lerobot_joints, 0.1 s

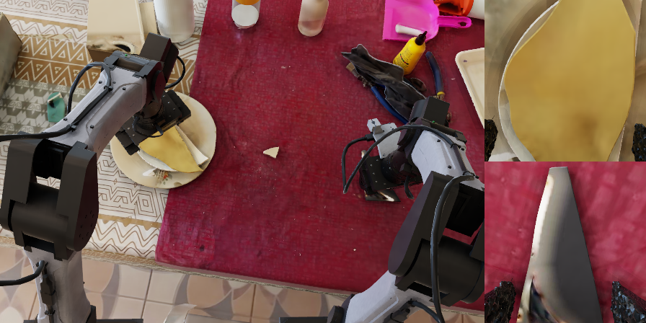R joints -22 104 61 -43 -5 -35, 305 -339 14, 10 4 -99, 22 -97 -2, 66. L joints -17 118 90 -58 -2 -54, 392 117 49, 8 1 -100, 59 -80 4, 93. Camera -10 -9 903, 37 -5 -93, -1 -100 5
{"right_j1.pos": -22.1, "right_j2.pos": 103.6, "right_j3.pos": 61.5, "right_j4.pos": -42.9, "right_j5.pos": -4.7, "right_j6.pos": -35.2, "right_grip.pos": 71, "left_j1.pos": -16.8, "left_j2.pos": 118.5, "left_j3.pos": 90.4, "left_j4.pos": -57.6, "left_j5.pos": -1.8, "left_j6.pos": -53.9, "left_grip.pos": 99}

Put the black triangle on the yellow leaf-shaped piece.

{"right_j1.pos": -21.9, "right_j2.pos": 104.8, "right_j3.pos": 61.6, "right_j4.pos": -43.1, "right_j5.pos": -4.8, "right_j6.pos": -35.0, "right_grip.pos": 61, "left_j1.pos": -16.8, "left_j2.pos": 119.0, "left_j3.pos": 89.9, "left_j4.pos": -57.0, "left_j5.pos": -1.6, "left_j6.pos": -53.5, "left_grip.pos": 100}
